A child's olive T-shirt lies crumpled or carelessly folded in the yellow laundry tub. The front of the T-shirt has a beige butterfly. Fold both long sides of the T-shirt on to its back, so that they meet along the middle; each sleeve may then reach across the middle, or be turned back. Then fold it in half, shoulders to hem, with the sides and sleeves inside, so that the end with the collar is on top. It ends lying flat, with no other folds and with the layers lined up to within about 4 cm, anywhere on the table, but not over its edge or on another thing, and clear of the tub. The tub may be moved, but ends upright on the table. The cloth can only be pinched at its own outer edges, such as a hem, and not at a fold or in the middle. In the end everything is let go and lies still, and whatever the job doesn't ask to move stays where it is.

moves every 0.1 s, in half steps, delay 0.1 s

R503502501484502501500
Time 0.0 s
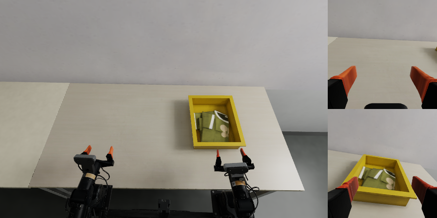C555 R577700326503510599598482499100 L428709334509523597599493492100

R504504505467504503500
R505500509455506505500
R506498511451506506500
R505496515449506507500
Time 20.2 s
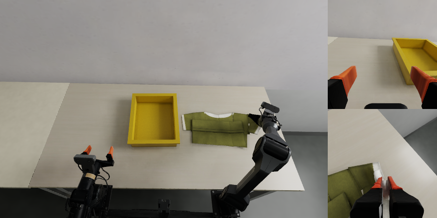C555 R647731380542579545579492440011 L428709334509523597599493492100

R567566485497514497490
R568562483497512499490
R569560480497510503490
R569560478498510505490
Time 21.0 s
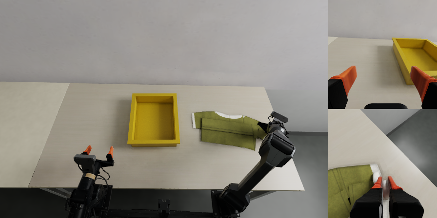C555 R665746374546581535572488432011 L428709334509523597599493492100

R504514499501500502515
R502514499501500502515
R502514499501502502511
R500514500
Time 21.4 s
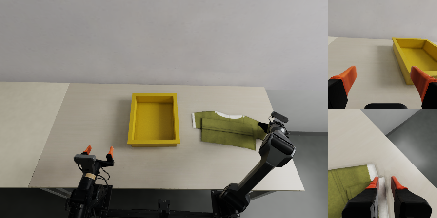C555 R666747373546581535572488432024 L428709334509523597599493492100

R501512502
R501508502
R489476491
R476444481
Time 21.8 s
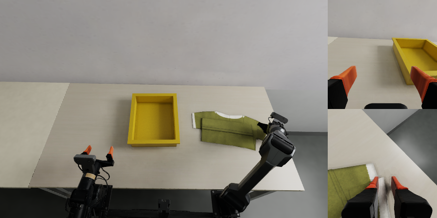C555 R665748373546582535572489431025 L428709334509523597599493492100

R453446487490486501500
R434460498478472503500
R417482505470462506500
R408490511467458507500
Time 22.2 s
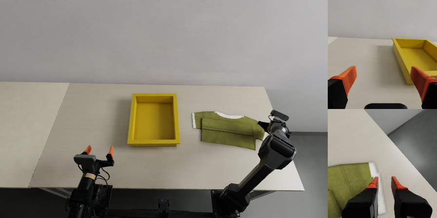C555 R660741372543583534577486438025 L428709334509523597599493492100

R412484514468458505500
R414480515468458505500
R416480514473456507500
R417480512475454509500
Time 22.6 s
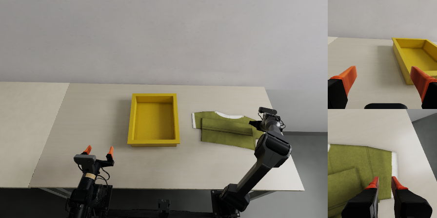C555 R648739375533590528590479461025 L428709334509523597599493492100

R419482511478454510507
R419482511479452512507
R419482511479452512507
R421484510479452512500
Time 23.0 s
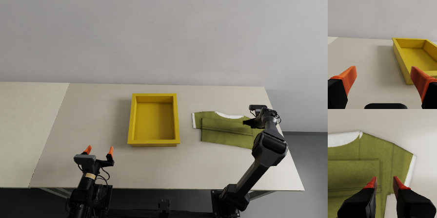C555 R637737378522594525597481487032 L428709334509523597599493492100

R419492509479452514500
R419500509480450515500
R420508507480450515500
R425510505482454517500
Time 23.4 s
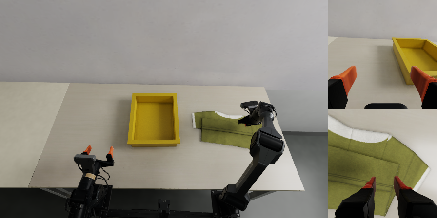C555 R626735381511597521598486514035 L428709334509523597599493492100

R439510502486464513500
R447508499488470513500
R453508499489474510500
R457506498489476510500
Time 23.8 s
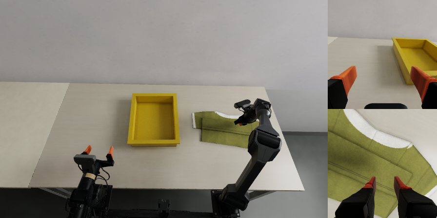C555 R619736382502599517594492533035 L428709334509523597599493492100

R459506497489480510500
R463506496491482510500
R466506495492486507500
R466506495492484507500
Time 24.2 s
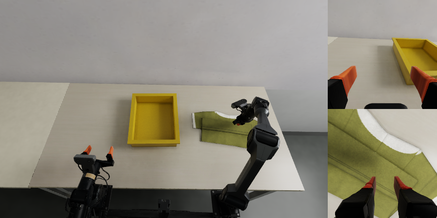C555 R616736383498599514591496542035 L428709334509523597599493492100

R465504497492484507500
R469504496492486507500
R473502495494490506500
R478502493494494506500
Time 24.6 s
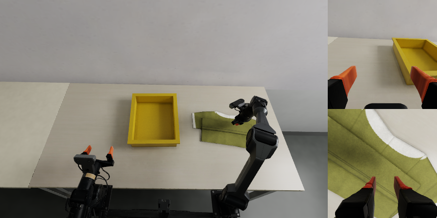C555 R613737384495599512588498548035 L428709334509523597599493492100

R480502492496496506500
R483502493496496506500
R483502493495496504500
R485502493495496504500
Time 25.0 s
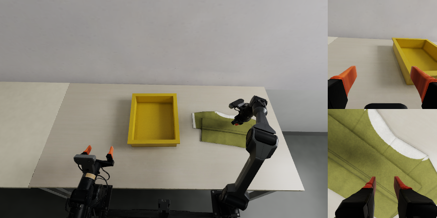C555 R612737383494599511587500548035 L428709334509523597599493492100

R490502495
R495502498
hold
hold
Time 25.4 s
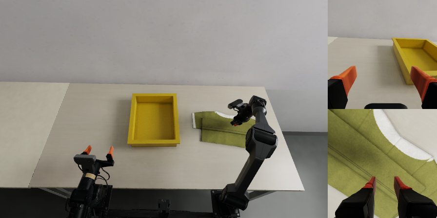C555 R611737383493599510587502549035 L428709334509523597599493492100

hold
R490504495499484498500
R478506491499468498500
R469510485499456498500
R467510484499450496500
R468506486501450496500
